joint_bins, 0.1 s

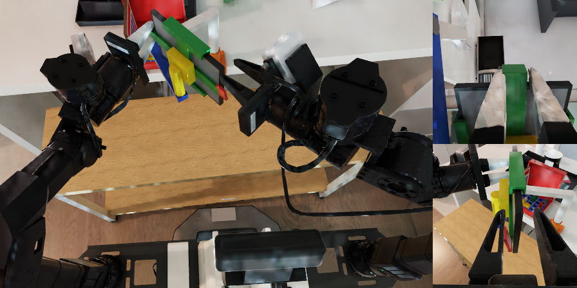R joints 56 97 -102 17 -13 4, 264 14 341, 72 67 -18, 68 -73 1, 29. L joints -17 98 -61 -35 -14 -92, 410 149 272, 84 -54 3, -3 1 100, 22. Camera 6 55 705, 38 -3 -93, -6 -100 0

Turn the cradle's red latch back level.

132 121 157 98 122 121 76 128 128 128 128 128 128 0
